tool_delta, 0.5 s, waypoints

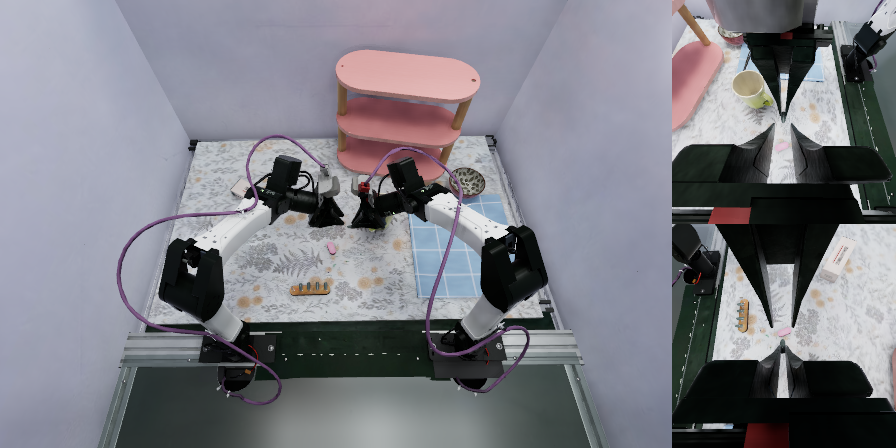R 40 793 476, -89 46 -2, 0 4 100, 6. L 3 766 478, 93 37 1, 3 -4 -100, 24. Camera 949, -1 86 51, 100 1 0

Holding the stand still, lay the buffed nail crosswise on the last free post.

R500501500500500500495 L500499507499502504501
